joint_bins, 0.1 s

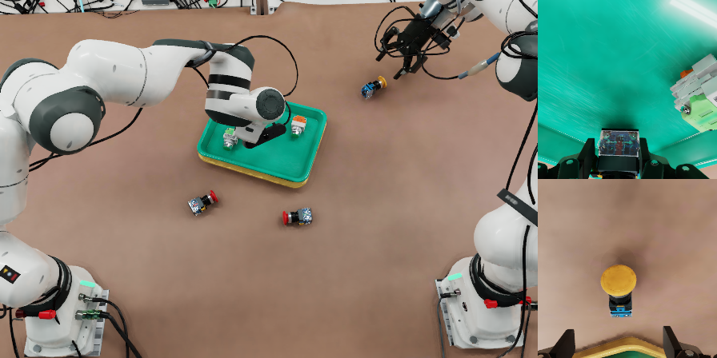R joints -10 49 14 -78 27 102 50, 632 -364 92, -35 57 -74, -86 -52 1, 80. L joints -32 41 -22 -100 67 127 57, 517 69 62, 52 24 -82, -43 90 -1, 43. Camera -242 -20 1168, 43 1 -90, -2 -100 -2

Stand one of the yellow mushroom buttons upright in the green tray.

128 128 128 128 128 128 128 230 128 128 128 128 128 128 128 9
